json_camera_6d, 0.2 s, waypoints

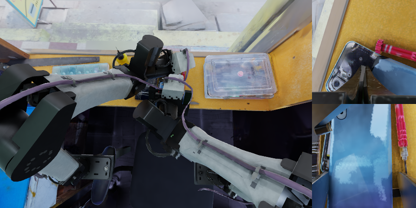R 50 -28 567, 13 -71 70, 99 11 -7, 81. L 73 -140 583, 78 -26 57, 26 96 8, 0. Camera 570, -3 -21 -98
{"right": {"position": [0.050, -0.028, 0.567], "rotation": [0.028, -0.699, -0.715, 0.991, 0.113, -0.072], "gripper": 0.081}, "left": {"position": [0.073, -0.140, 0.583], "rotation": [0.572, -0.082, -0.816, 0.258, 0.963, 0.084], "gripper": 0.000}}

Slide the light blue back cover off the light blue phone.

{"right": {"position": [0.049, -0.025, 0.568], "rotation": [0.034, -0.706, -0.708, 0.994, 0.099, -0.051], "gripper": 0.080}, "left": {"position": [0.074, -0.151, 0.586], "rotation": [0.562, -0.073, -0.824, 0.272, 0.957, 0.101], "gripper": 0.000}}
